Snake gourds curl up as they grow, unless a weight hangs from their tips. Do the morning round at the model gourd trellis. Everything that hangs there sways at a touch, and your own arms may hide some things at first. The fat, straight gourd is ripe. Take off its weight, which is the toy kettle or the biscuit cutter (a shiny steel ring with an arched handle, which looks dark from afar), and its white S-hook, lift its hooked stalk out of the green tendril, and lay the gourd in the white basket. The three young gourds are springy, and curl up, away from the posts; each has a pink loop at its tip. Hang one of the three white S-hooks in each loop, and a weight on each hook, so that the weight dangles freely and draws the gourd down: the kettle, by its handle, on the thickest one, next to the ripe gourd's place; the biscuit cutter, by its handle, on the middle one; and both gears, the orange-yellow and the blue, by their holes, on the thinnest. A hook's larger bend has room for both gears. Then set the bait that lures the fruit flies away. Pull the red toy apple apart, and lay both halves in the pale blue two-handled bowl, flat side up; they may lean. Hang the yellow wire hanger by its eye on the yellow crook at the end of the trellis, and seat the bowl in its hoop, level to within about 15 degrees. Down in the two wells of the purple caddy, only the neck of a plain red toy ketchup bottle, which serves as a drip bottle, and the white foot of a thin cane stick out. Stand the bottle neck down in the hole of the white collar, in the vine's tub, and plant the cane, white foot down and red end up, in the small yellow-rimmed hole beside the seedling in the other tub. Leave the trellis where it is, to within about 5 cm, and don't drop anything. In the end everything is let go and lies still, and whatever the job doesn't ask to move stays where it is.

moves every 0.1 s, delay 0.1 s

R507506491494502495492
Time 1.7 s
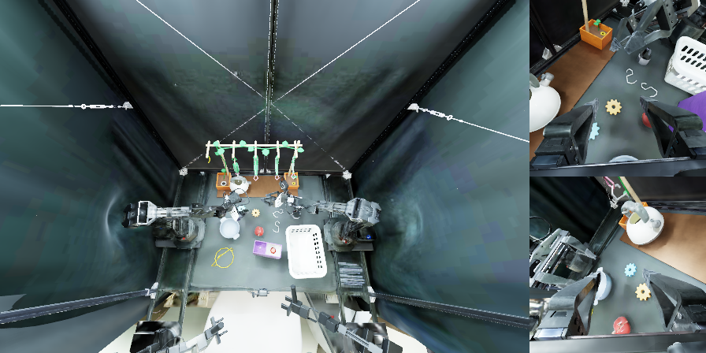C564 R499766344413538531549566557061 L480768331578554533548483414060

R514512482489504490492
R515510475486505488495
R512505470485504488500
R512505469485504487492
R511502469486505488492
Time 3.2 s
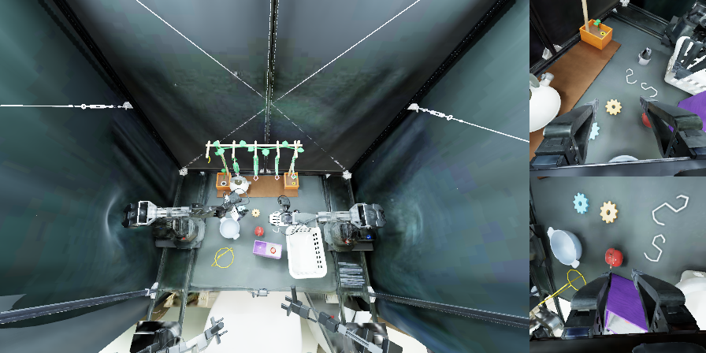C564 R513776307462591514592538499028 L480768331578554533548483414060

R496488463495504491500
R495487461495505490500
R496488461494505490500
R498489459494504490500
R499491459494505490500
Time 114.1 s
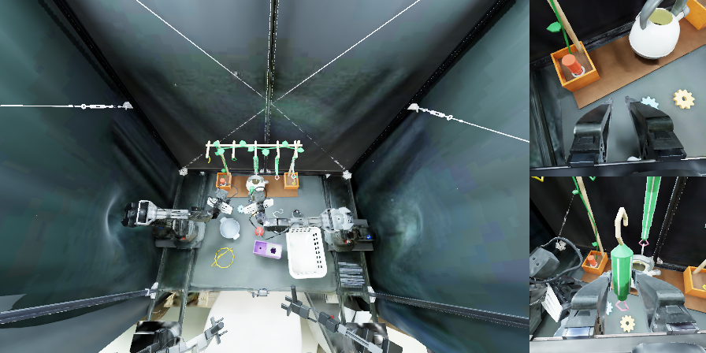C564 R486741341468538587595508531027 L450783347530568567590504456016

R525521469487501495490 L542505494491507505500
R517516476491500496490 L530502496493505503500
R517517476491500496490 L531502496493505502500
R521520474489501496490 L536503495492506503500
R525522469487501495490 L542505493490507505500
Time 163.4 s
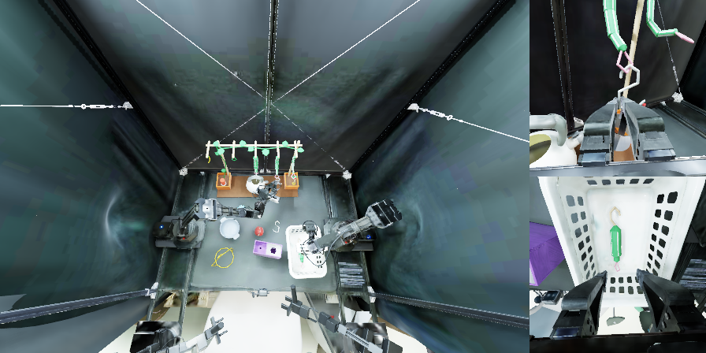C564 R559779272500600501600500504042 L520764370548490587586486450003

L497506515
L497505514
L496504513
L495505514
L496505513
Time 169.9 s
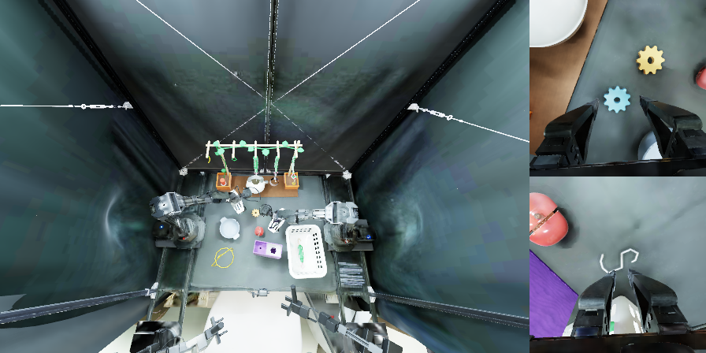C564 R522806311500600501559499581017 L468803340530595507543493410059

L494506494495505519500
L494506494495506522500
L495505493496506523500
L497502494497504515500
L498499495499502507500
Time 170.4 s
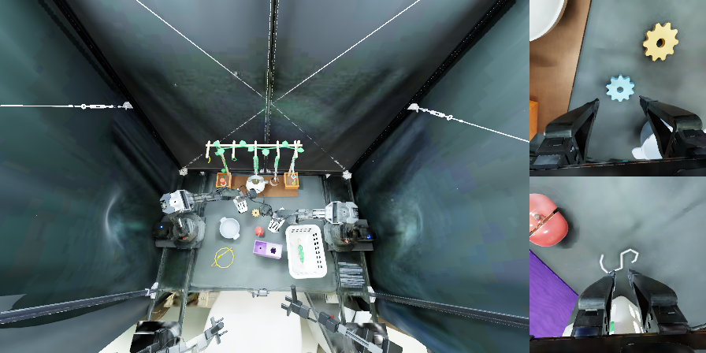C564 R522806311500600501559499581017 L465804339503600500539499408059

L500500497
L501501497
L502501497
L501501496
L502501496
L501501497
L502501496
L502501496
L502501496
L502501496
L502501496
L502501496
L502501496
L501502497
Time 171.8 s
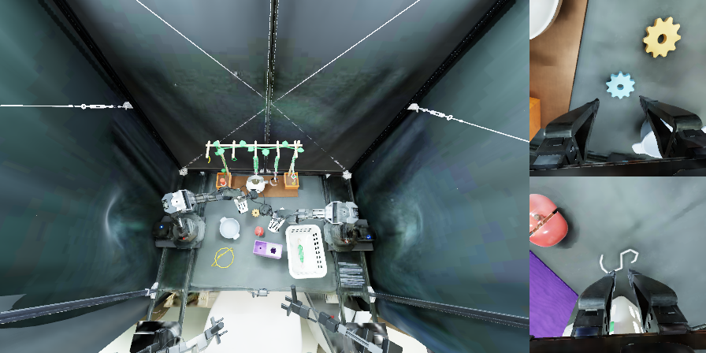C564 R522806311500600501559499581017 L465803339501600500539500408059

L500501498
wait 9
R501509499499500499500
R502517500
R504519500
R503521500
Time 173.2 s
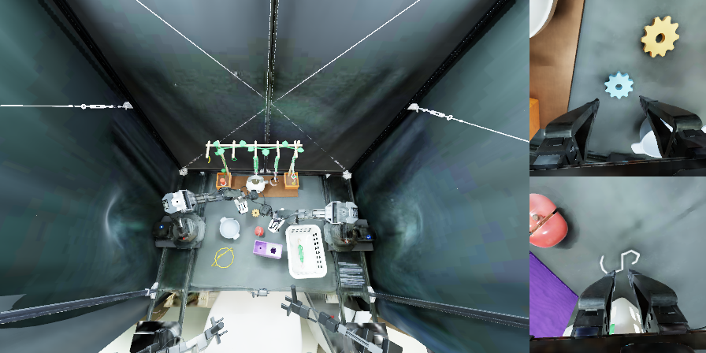C564 R522808311499600501559500581017 L465804339501600500538500408059

R503520500500500497500
R503516500
R503513499
R502512500
R502513500
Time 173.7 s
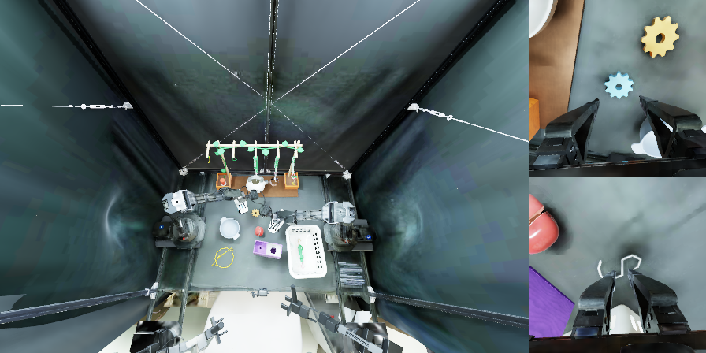C564 R522812311500600501559499581017 L465804339501600500538500408059

R502512500
R503512500
R503512499
R501508500500500499500
R499503500500500500500
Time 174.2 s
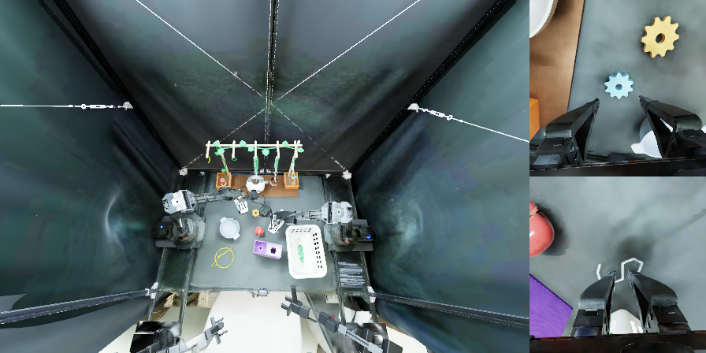C564 R522814311500600501559499581017 L465804339501600500538500408059

R500502500
R501503500
R500503500
R500503500
R500503500
R501503500
R501503500
R500503500
R500503500
R500502500
R500503500
R500503500
R501503500
R501503500
R501503500
R500503500
R500503500
R500502500
R500503500
R500503500
R500503500
R500502500
R500502500
R500502500
R500503500
R501504500
R502506500
R502507500
R502508500499500498500
R501506500
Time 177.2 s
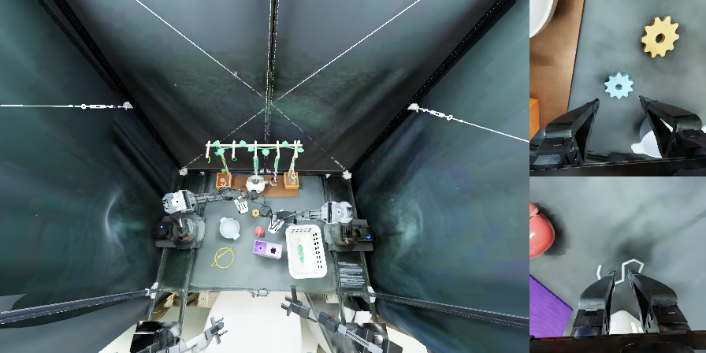C564 R522815311499600501559500581017 L465804339501600500538500408059

R501504500500500499500
R500504499
R500504500
R501504500
R501504500
R500504500
R501504500
R501504500
R501504500
R501504500500500499483
R501504500500500499483
R501504500500500499495
R501504500
R501504500
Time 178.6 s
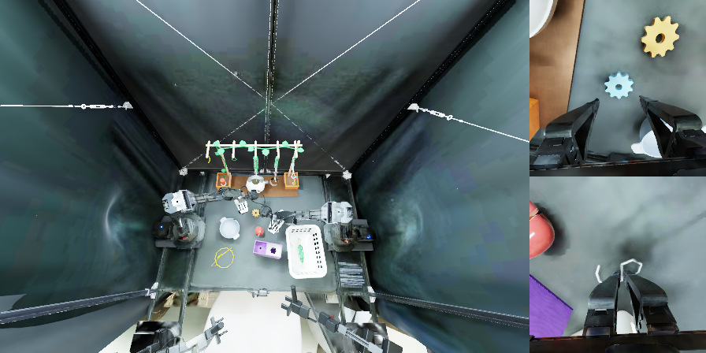C564 R522815311499600501559500581003 L465804339501600500538500408059

R500504500
R501504500
R500504500
R501504500
R501504500
R501504500
R501504500
R501504500
R501504500
R499495501
R498487501500500500498
R498487507500494501498
R496488511500488502498
R496492517501484502498
R496496519501482501498
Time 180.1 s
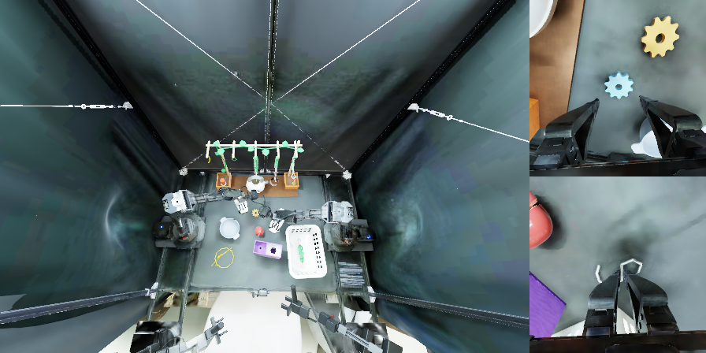C564 R523813314501600500547499588003 L465804339501600500538500408059

R496496519500481501498
R496497519500481500498
R497497519500482500498
R497498518500482500498
R497498513500488501498
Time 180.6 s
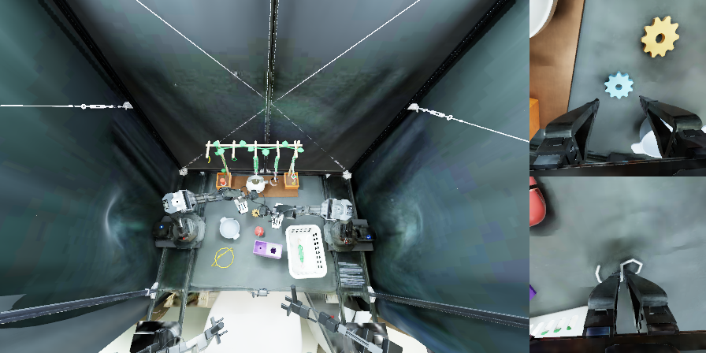C564 R523813321501600500518499598003 L465804339501600500538500408059

R498502508500493500498
R499505505500495500498
R499506503500497500498
R499507501
R500507500
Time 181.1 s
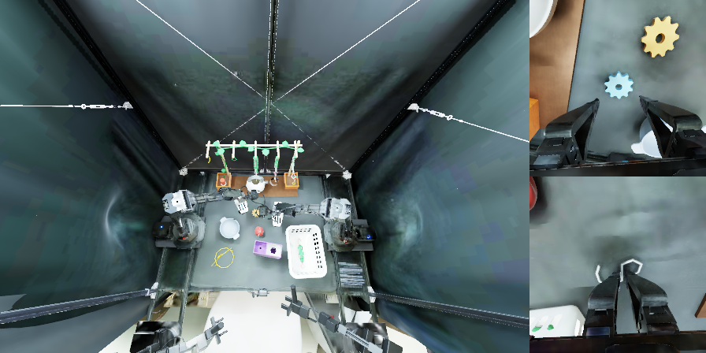C564 R523814323501600500510500599003 L465804339501600500538500408059

R499503501
R498499501500500501498
R498499501
hold
R498499501
hold
R498499501
hold
R499499500500500501514
R499499501500500501512
R499499501500500500508
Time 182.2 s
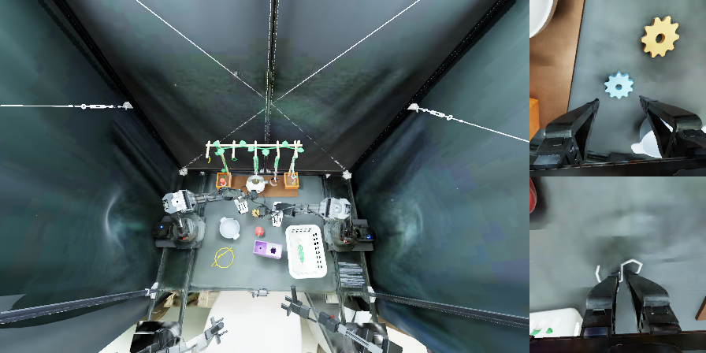C564 R523815323500600501510499599010 L465804339501600500538500408059

hold
hold
hold
R498487500500501501500
R497474500501502502500
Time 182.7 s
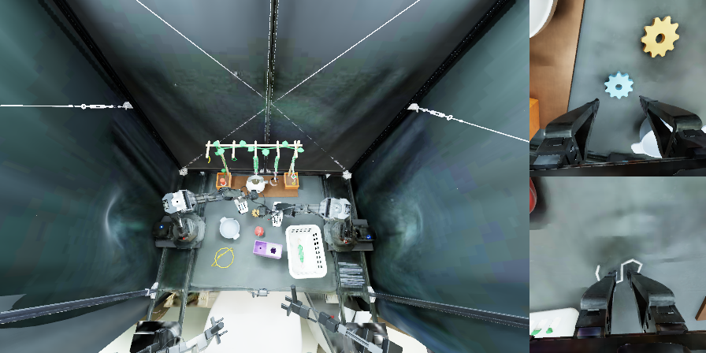C564 R523815323501600500510499599014 L465804339501600500538500408059

R502475497501510502500
R505481496501516502500
R505490496501512502500
R506493496500514501500
R504493496500518501500
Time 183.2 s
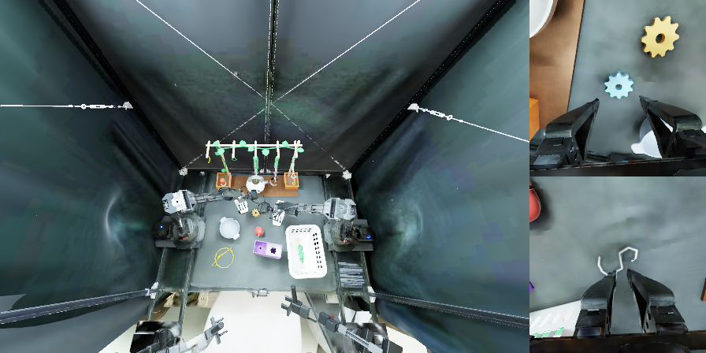C564 R525809323500600501527499596014 L465804339501600500538500408059

R503493497500521501500
R503493497500521501500
R502494498500521501500
R502494498500522501500
R502494498500522501500
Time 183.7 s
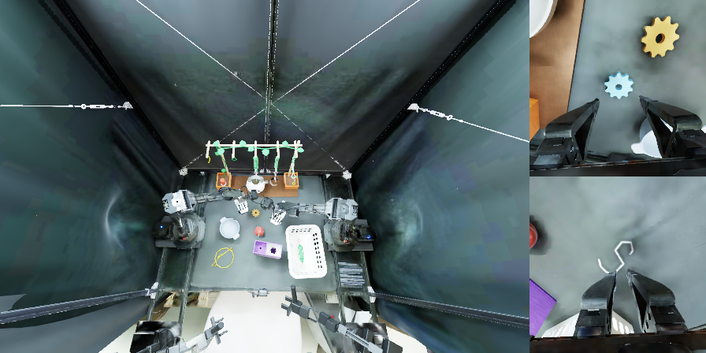C564 R526807323500600501560499580014 L465804339501600500538500408059

R502495498500521501500
R503495498500521501500
R503495497500521501500
R503495496499522501500
R504496496499522501500
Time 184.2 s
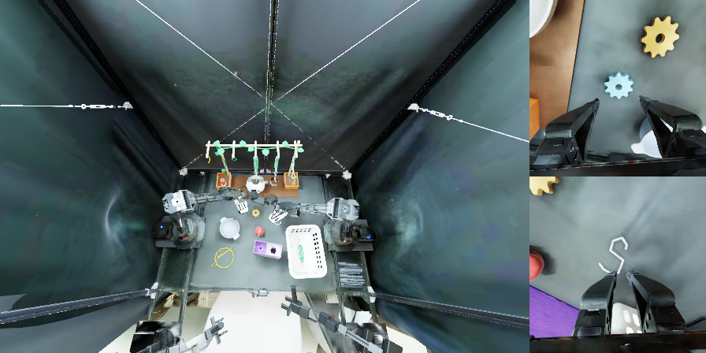C564 R526806322500600501584499554014 L465804339501600500538500408059

R504496496499522501500
R503496496500521501500
R502497497500513501500
R500498499500505501500
R500498499
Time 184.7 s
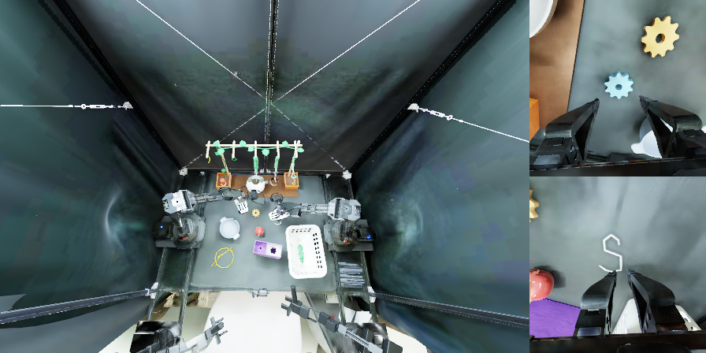C564 R527806322501600500595499531014 L465804339501600500538500408059

R500498499
R500498499
R500498499
R500498499
R500498499
R501498499
R500498499
hold
R500498499
R500498499
R501498499
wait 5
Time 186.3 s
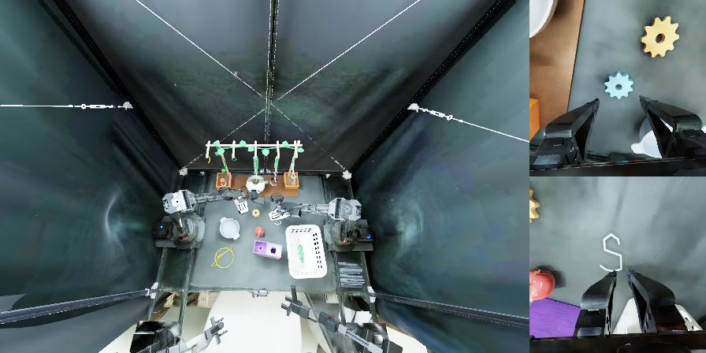C564 R527806321500600500595500531014 L465804339501600500538500408059

hold
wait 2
R501510498
R502517497500500499500
R502517496
R502518497
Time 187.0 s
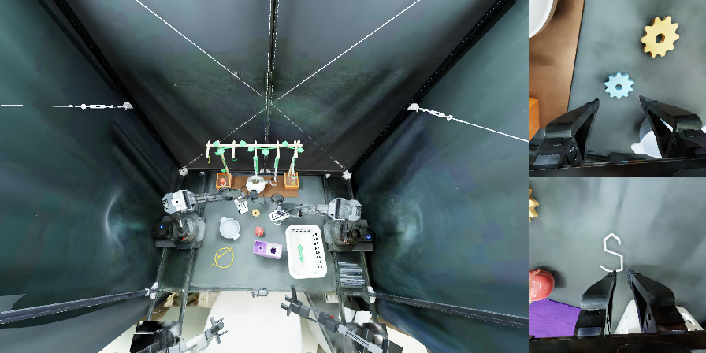C564 R527808320499600501595501531014 L465804339501600500538500408059

R502519498499501497500
R501516499
R503513499
R502511500
R502511500
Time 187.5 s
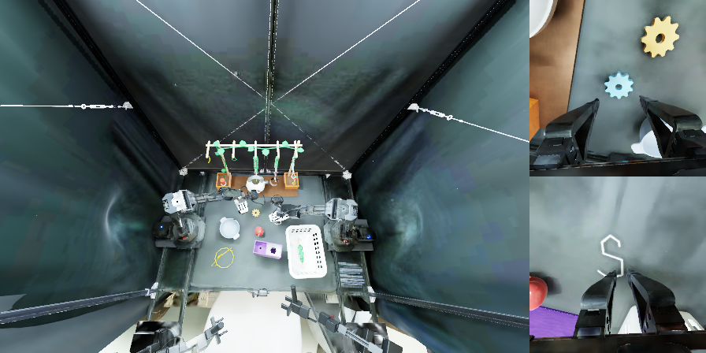C564 R528812320500600500595500530014 L465804339501600500538500408059

R502512500
R502512500
R502512500
R500507500500500499500
R499504501500500500500
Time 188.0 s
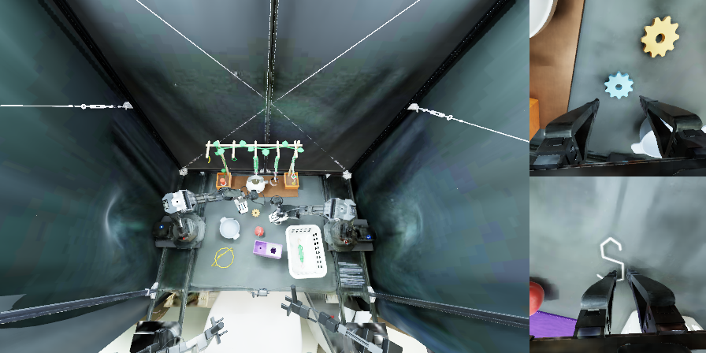C564 R527814320500600500595500530014 L465804339501600500538500408059

R499502500
R500502500
R500502501
R500503500
R501503500
R500502501
R501503500
R500502500
R501503500
R501503501
R501503500
R501503500
R501503501
R500502500
R500502500
R500502501
R500502500
R500502500
R500502500
R500502500
R500502501500500500486
R500502501500500500486
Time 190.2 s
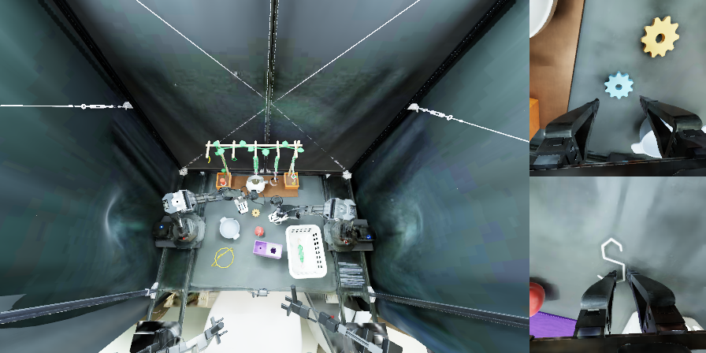C564 R527815320500600500595500530004 L465804339501600500538500408059

hold
hold
hold
hold
hold
R500502501
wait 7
R499485501
R498469501501500501498
R498465505502500506498
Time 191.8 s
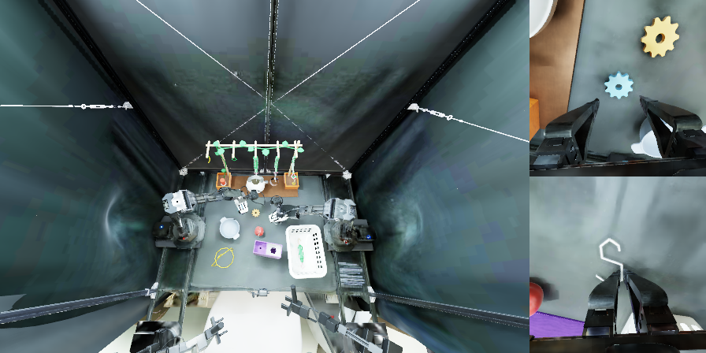C564 R528813320501600500595499530003 L465804339501600500538500408059

R497467508503499511498
R498477512505499516498
R498483516507498519498
R497485518508498521498
R497486519508498522498
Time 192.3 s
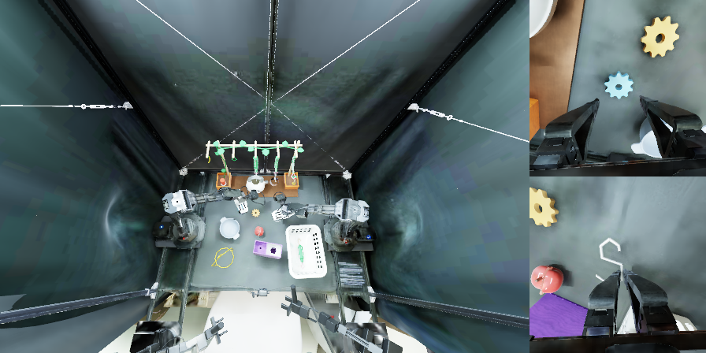C564 R526803324479597507593518533003 L465804339501600500538500408059

R497486519509498521498
R496486519510498521498
R496486518511498521498
R496486519511498521498
R497486519512498520498
